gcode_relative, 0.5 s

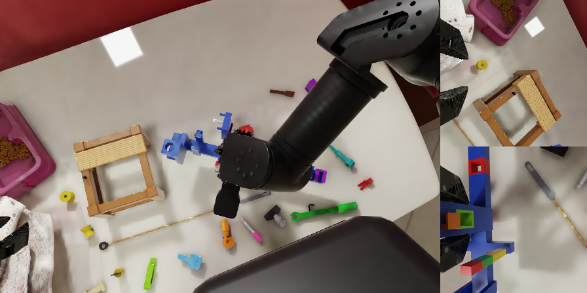R 330 -80 119, 22 -15 -97, 55 83 0, 36. L 317 430 241, 41 -29 -86, -57 -82 0, 40. Camera 168 29 942, 23 -8 -97, -33 -94 0

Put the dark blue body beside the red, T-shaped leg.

T1 G91 G1 X1.3 Y12.8 Z-38.1 A0.0 B-0.2 C1.6 S0.0
